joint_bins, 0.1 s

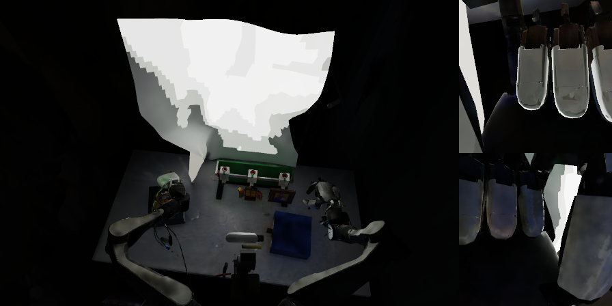R joints -67 -36 49 -137 -60 137, 429 -309 166, 41 80 -45, -91 38 -15, 22, tips 44 96 68, 47 48 74, 26 76 7, 41 75 -7, 54 72 -21. L joints 27 -62 68 -105 -61 140, 499 282 86, 31 -41 -86, 81 59 1, 40, tips 45 -103 69, 44 -37 72, 25 -71 7, 30 -78 -17, 50 -69 -22. Camera -93 22 1288, 56 0 -83, -2 -100 -2

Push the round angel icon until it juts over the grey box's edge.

128 128 128 128 128 128 76 128 128 128 128 128 128 128 128 128 128 128 128 128 128 128 128 128 128 128 128 128 122 128 128 128 128 128 128 128 128 128 128 128 128 128 128 128
